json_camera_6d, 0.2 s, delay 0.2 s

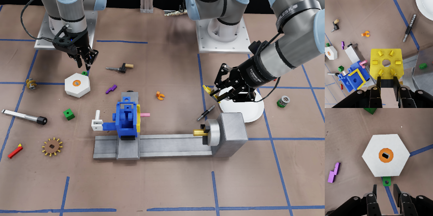R -310 -167 907, -10 61 79, -94 -32 13, 33. L 161 -38 674, -53 38 75, 74 64 19, 23. Camera 792, 5 -49 -87
{"right": {"position": [-0.310, -0.167, 0.907], "rotation": [-0.329, 0.725, -0.605, -0.939, -0.319, 0.128], "gripper": 0.033}, "left": {"position": [0.161, -0.038, 0.674], "rotation": [0.411, -0.661, 0.627, 0.740, 0.644, 0.194], "gripper": 0.023}}

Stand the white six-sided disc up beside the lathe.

{"right": {"position": [-0.316, -0.170, 0.909], "rotation": [-0.295, 0.738, -0.607, -0.950, -0.294, 0.104], "gripper": 0.034}, "left": {"position": [0.126, -0.043, 0.673], "rotation": [0.492, -0.502, 0.711, 0.640, 0.762, 0.096], "gripper": 0.001}}
